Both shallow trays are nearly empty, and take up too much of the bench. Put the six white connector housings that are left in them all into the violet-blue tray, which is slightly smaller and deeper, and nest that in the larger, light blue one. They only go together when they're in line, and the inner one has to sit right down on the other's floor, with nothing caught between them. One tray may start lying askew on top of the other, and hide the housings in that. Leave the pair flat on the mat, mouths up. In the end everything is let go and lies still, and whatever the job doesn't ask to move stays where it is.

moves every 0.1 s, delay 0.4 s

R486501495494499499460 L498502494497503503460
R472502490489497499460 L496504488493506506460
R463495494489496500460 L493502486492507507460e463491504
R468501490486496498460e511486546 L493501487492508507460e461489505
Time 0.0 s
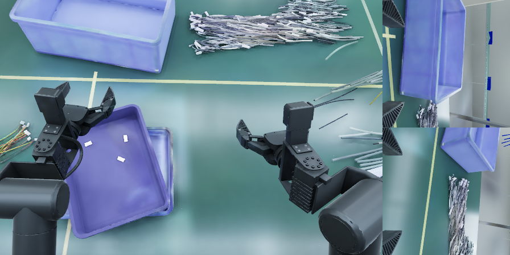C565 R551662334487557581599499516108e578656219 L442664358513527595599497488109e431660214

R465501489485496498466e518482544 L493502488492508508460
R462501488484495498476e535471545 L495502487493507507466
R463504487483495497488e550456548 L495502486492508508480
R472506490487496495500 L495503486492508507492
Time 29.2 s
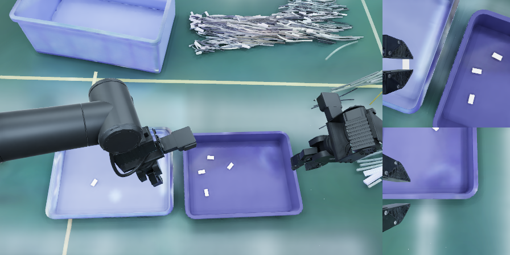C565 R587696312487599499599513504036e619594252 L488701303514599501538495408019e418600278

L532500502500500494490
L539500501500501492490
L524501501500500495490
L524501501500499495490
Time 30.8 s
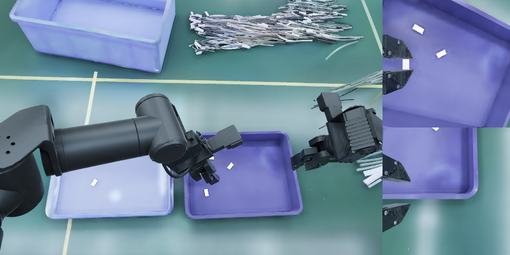C565 R587696312487599499599513504036e619594252 L526709307538592502536487408019e436613278

L500508499
L500508499e501509496
L501505499499500499518e500508496
L502501498499500499518
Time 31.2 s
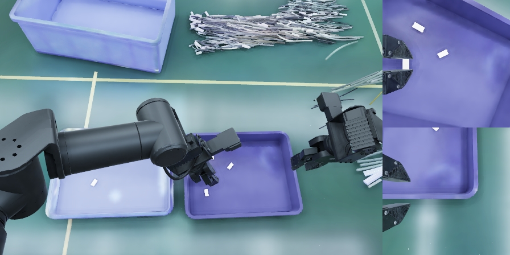C565 R587696312487599499599513504036e619594252 L526712307538592502536487408019e437615277

L500500500500500500516
L500500501500500500506
hold
hold
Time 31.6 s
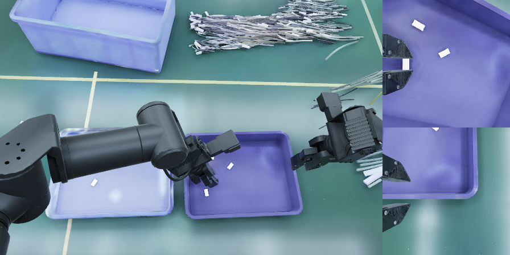C565 R587696312487599499599513504036e619594252 L526715306539592501536486408032e437617276

hold
hold
hold
hold
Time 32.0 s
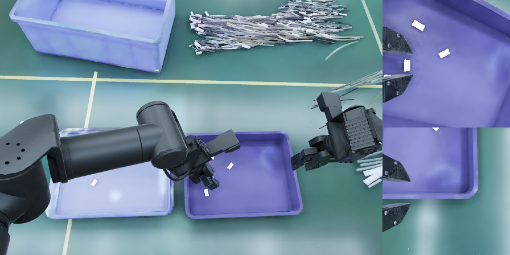C565 R587696312487599499599513504036e619594252 L526715306539592501536486408035e437616277

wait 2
L499482500499497502500
L499464500499493504500
L494461502500492503492
L483470501499493503492
L470486500498493504493
L466494500499493503500
L462500498498494503500
L477501497498497502500
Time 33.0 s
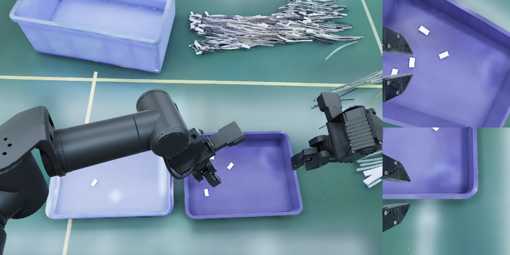C565 R587696312487599499599513504036e619594252 L522702306533594503546487412030e434614277

L478500498499496502500
L470500496499495503500
L461502498499493504500
L474501497499496502500
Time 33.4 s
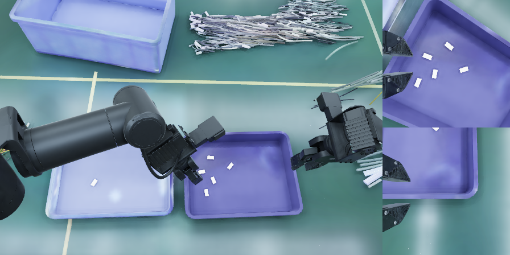C565 R587696312487599499599513504036e619594252 L509700306528596504554488417028e424613275

L474500497498496502500
L468500497498495503500
L462501498499493504500
L474500498499495503500
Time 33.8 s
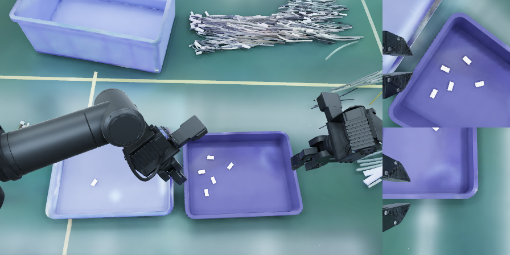C565 R587696312487599499599513504036e619594252 L498701305524597505560489421028e417613273

L475500497499496502500
L468500497499495503500
L461501498498493504500
L473500497498496502500
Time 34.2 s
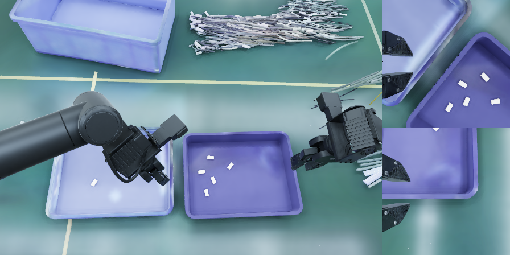C565 R587696312487599499599513504036e619594252 L486701304520598505566490426028e409612270

L473500498499496503500
L468500498499495503500
L462500498499493504500
L473500498499495503500
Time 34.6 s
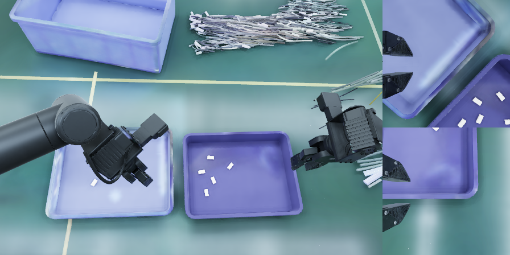C565 R587696312487599499599513504036e619594252 L472701303515599504572491431028e402610266

L474500497499496502500
L467500497499495503500
L461500497498493504500e483488489
L474500497498496503500e489490494
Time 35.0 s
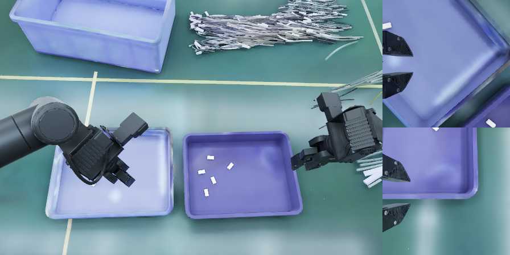C565 R587696312487599499599513504036e619594252 L461701303511599504577494437028e396608262

L474501499499496503500
L473502498499495503500
L472502498499495503500
L478501498499496502500
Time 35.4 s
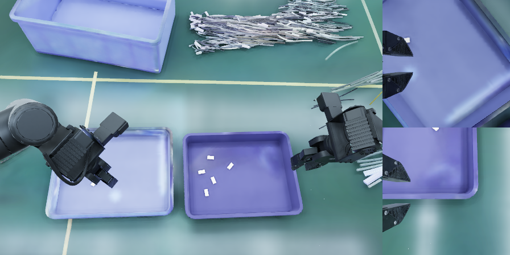C565 R587696312487599499599513504036e619594252 L449701302507600502582496442028e391606258

L486501498499497501500
L491506499500497501500
L494509499500498502500
L493510497499498502500
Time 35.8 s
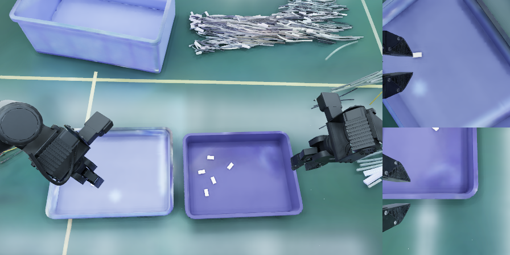C565 R587696312487599499599513504036e619594252 L439702301503600502585498448028e388604256

L496508498499498501500
L496508499e501498502
L496508499499498501500e501498502
L495507499
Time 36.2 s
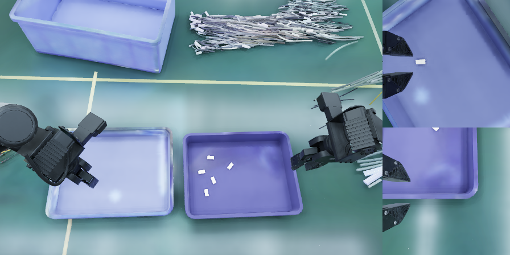C565 R587696312487599499599513504036e619594252 L437704301501600501587499450028e388605255

L498505499500498501500
L499503499
L500502498
hold
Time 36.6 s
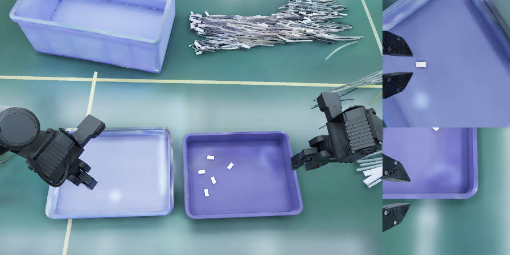C565 R587696312487599499599513504036e619594252 L435707301500600501588500452028e388605255

hold
L504513503
L508525508
L506519505
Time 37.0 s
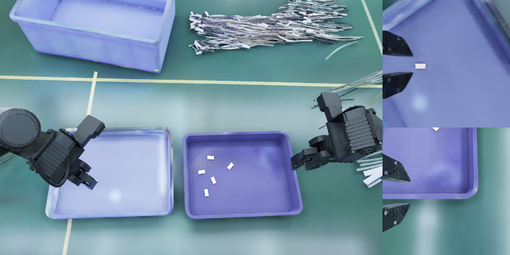C565 R587696312487599499599513504036e619594252 L435708301500600501588501453028e389606256

L501512500
L499512501
L500509499499500500472
L500503499499500500472
L499500500500500500482
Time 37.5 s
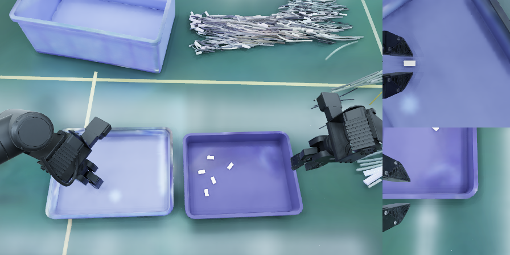C565 R587696312487599499599513504036e619594252 L437715303500600501589501454028e392609258

L499500500500500500492
L499500500500500500492
L499500500500500500492
L499490500
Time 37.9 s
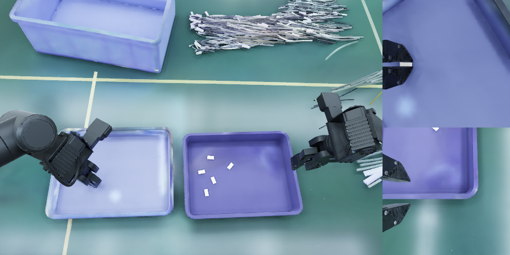C565 R587696312487599499599513504036e619594252 L437717303500600500589500454008e392609258

L499479500
L500473502
L501473502
L500484502
L500494502
hold
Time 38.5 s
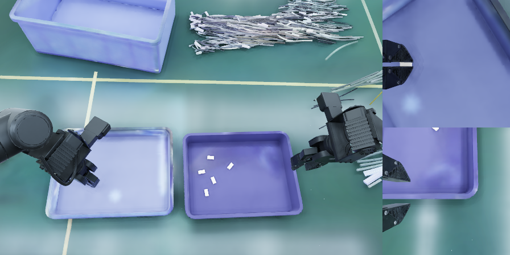C565 R587696312487599499599513504036e619594252 L437710303500600500589500454008e391607258

hold
L507489500501502498492
L515479499501504496492
L526484500502504494492
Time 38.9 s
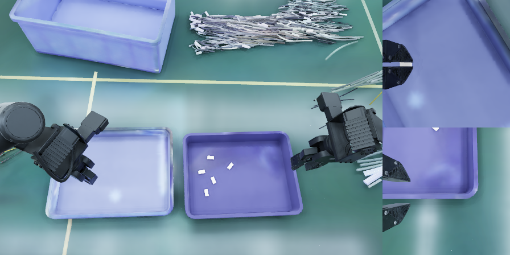C565 R587696312487599499599513504036e619594252 L437707303500600500589500453008e390605258

L533493500502504494492
L537499497501505495492
L539500496501505495492
L539500496501504495492
L538500496501504495492
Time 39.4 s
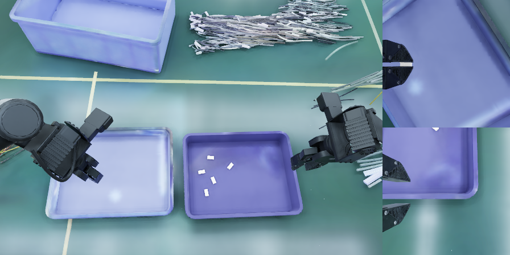C565 R587696312487599499599513504036e619594252 L446701303507600502586495449008e390604258

L527500497500503496492
L527500497500503496492
L533500498501504496492
L539500496501505495492
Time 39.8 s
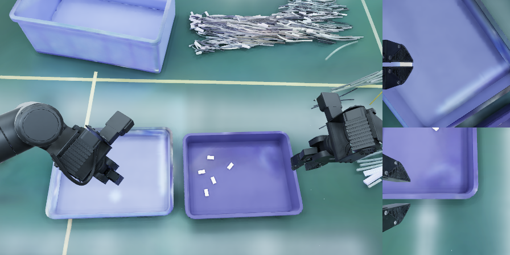C565 R587696312487599499599513504036e619594252 L462701301514599503582490443008e395606262

L527500497501503496492
L527500498501503496492
L533500498501503496492
L539500496501504495492e518514506
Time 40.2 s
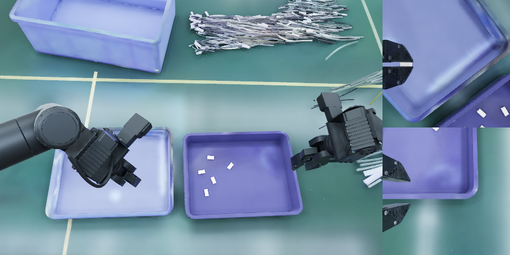C565 R587696312487599499599513504036e619594252 L473701301520598503578486439008e399608264

L526500497501503496492e512512503
L527500497500503496492
L533500498501504496492
L539500497501504495492
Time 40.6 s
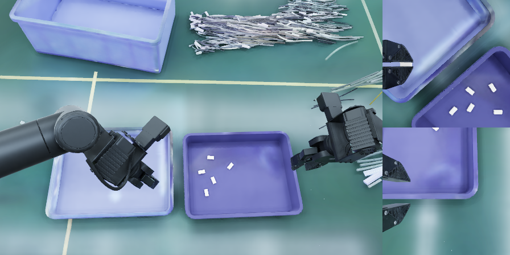C565 R587696312487599499599513504036e619594252 L487701300526597504574483435008e405612267

L527500497500502496492
L526500498501503496492
L532500498501504496492
L539500495501504495492
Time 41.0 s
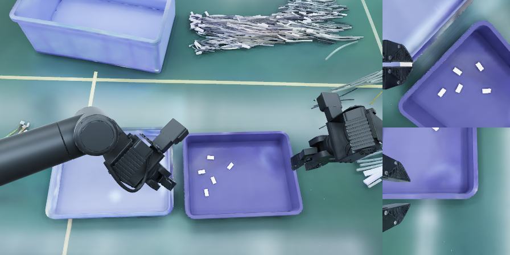C565 R587696312487599499599513504036e619594252 L498700299531595503570480431008e410614269

L527500498501502496492e515510501
L526501497500503496492
L533500497501504495492
L539499495501504495492
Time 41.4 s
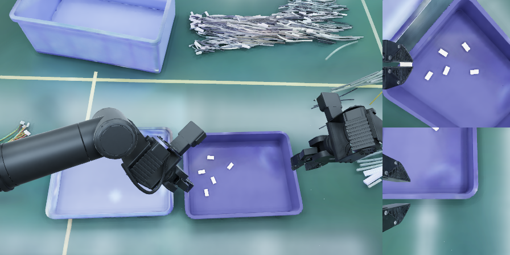C565 R587696312487599499599513504036e619594252 L511700298537593503565477428008e417617271

L525500497500502497492
L518510498500502498492
L517517499501502498492
L515515496
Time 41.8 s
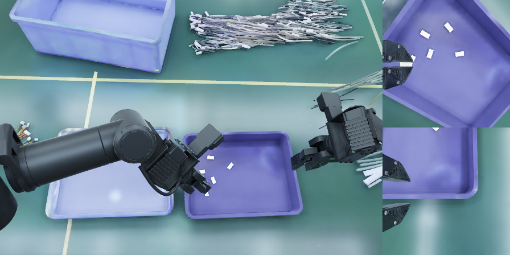C565 R587696312487599499599513504036e619594252 L524700297543590502560473424008e424620272

L507514497
L503515499
L501515498
L501512499
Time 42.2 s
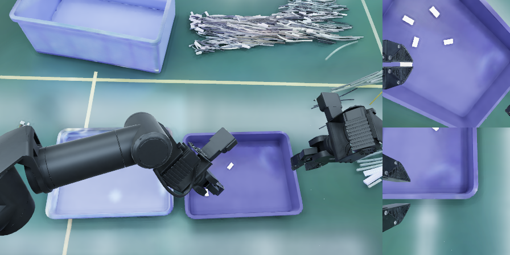C565 R587696312487599499599513504036e619594252 L530705297545589502557473423008e429622272

L501509499
L501508499
L502508499
L502508499
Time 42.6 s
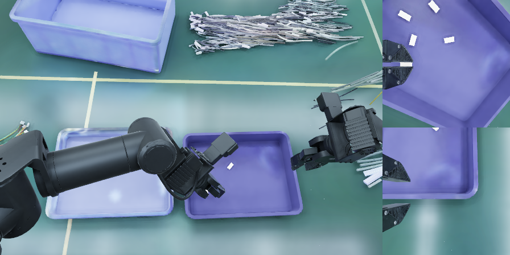C565 R587696312487599499599513504036e619594252 L530710297545589502558473423008e431624272

L502507499
L501504499500500499518
L501502499500500499518
L500501499500500500515
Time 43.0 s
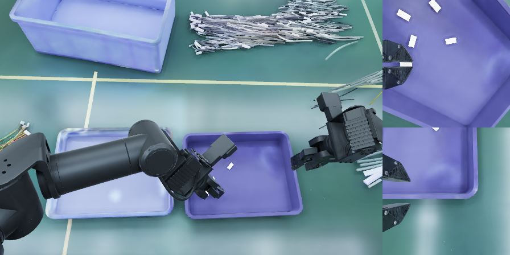C565 R587696312487599499599513504036e619594252 L530713297545589502558473423008e431625271

L500501499500500500506
hold
hold
hold
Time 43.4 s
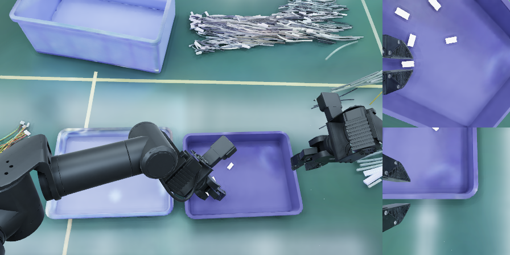C565 R587696312487599499599513504036e619594252 L530714297546589502557473423024e432625271

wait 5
R498514499 L493486500
R497528499 L486473500
R497522497 L491479504
R497517497 L492478503500500500515
R497518501 L488471499500500500515
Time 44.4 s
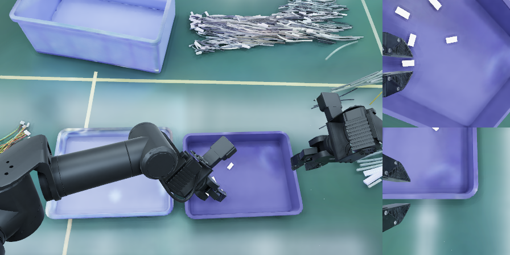C565 R587700313487599500599513504036e619595252 L528711296545589502557472423025e429624271

R496520498 L488468504501500500511
R498511498499500500464 L488468502
R499504499499500500464 L488465502
R499501500499500500475 L489467503
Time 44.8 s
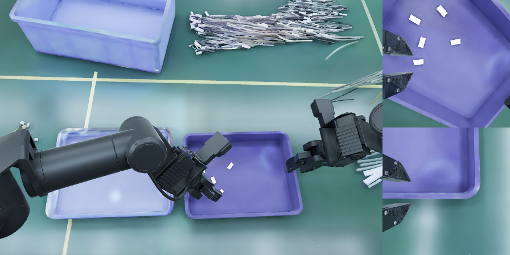C565 R586706312487599499599513504036e617597253 L524702296545589502558472423036e424621272

R500500500500499500494 L490467503e488491499
L489467502e489491499
L494478502
L498492502
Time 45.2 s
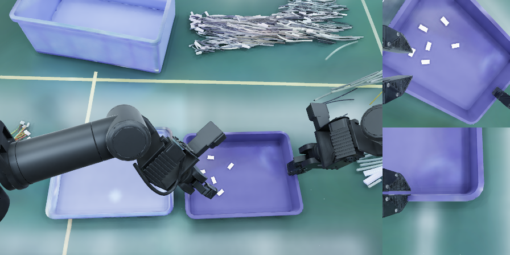C565 R585709312487599498599513504004e616598254 L519690296545589501558472423039e418616272

hold
R501490500
R501482500
R498478502
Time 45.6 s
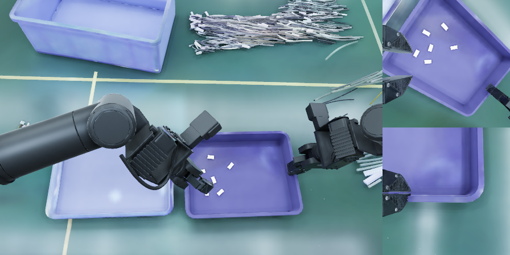C565 R585709312487599498599513504004e616598254 L517682296545589502557472423039e415613272

R496485504
R496488503
R496488502
R497487503
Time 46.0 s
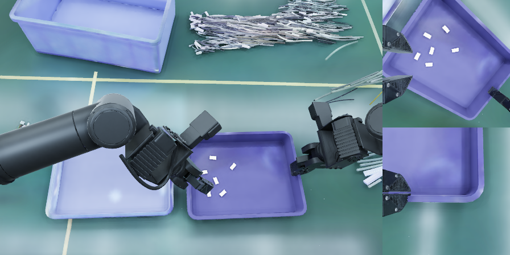C565 R586704311488599498599512504004e617597253 L517682296545589502557472423039e415613272

R497489503
R497490502
R496490501
R496489502
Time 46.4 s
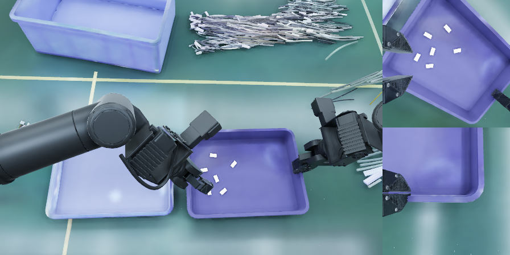C565 R586701311488599498599512505004e618595253 L517681296545589502557473423039e415613272

R497491502
R497494503
R497496502
R496497502
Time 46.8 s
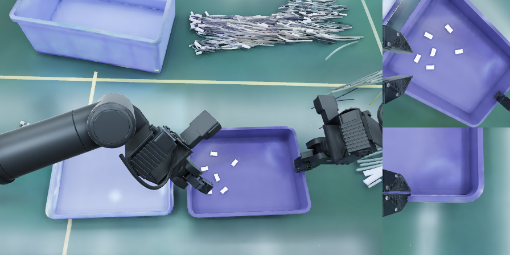C565 R586698311488599498599512504004e619594252 L517681296545589502557473423039e415613272

R497497502
R497497502
R497498501
R498499500
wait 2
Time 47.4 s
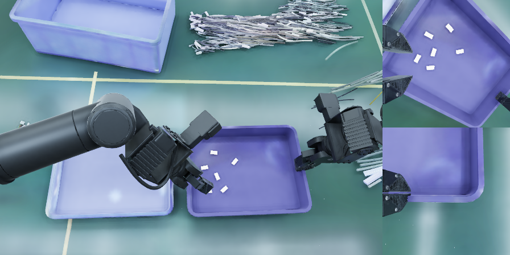C565 R586696312488599498599512505004e619594252 L517681296545589502557473423039e415613272

hold
R485500500 L486499502500501502500
R470500500 L471499504500501504500
R475501498 L478500506
R476503496 L478500505501501503500
R471503496 L470500505501502504500
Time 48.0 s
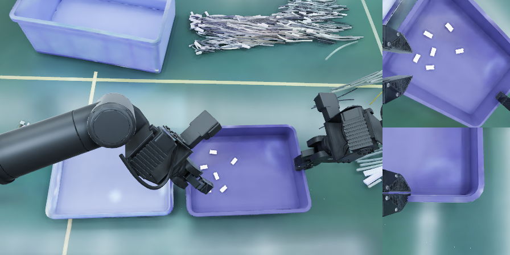C565 R582696312487599499599513504004e618594253 L513681296543590501557474422039e414612272

R461502495 L463499508501501505500
R477503496 L478499505500500503500
R477503496 L479500505500500503500
R471503497 L470500505500501504500
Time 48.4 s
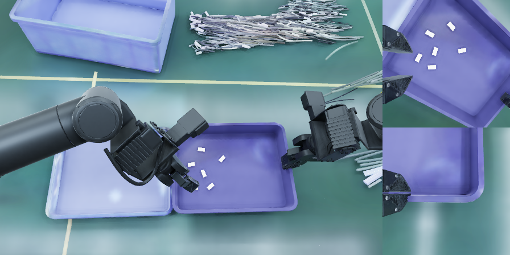C565 R572695312487599499599513504004e617595254 L504681298539592501557476421039e410610271

R460502495 L463500508501501505500
R477502496e493511506 L478499505501500503500e489484498
R477502496e492512506 L479499504501500503500e490482499
R470503497 L469500505501502505500
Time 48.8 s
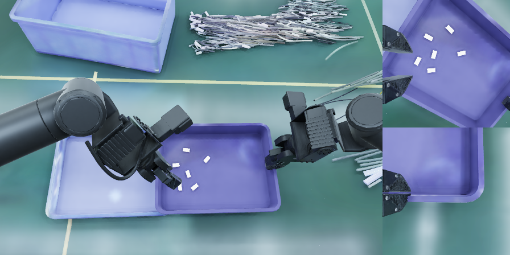C565 R561696312487599499599513504004e615596257 L493681299534594500557479421039e406606270

R460502496 L462501508501501506500
R476502496 L478500504500500503500
R476502497499500500497 L478499504500500503500e492485497
R470502498 L470500505500501505500e490481496
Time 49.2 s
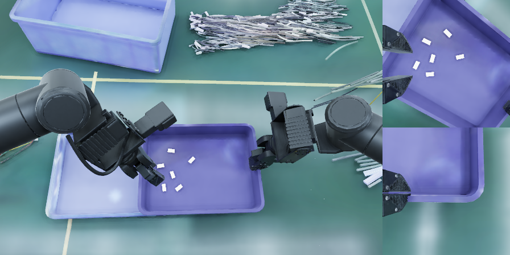C565 R550696311487599499599513504004e611599261 L482681301529596501557483419039e401601268

R460501496 L462500508501501506500
R476501496 L477500504501501503500
R476501496 L478500503501501503500
R471502498 L471500504500501505500e492483495
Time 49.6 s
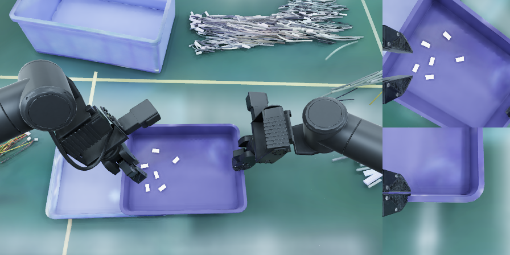C565 R536696310487599498599513503004e606602265 L469681303523597500557487419039e397597266

R460501496e478516511 L463500506500501506500e490480494
R476502497e486513506 L476499505501501504500
R476503496 L477499503501500503500
R471502498 L470500504500501504500
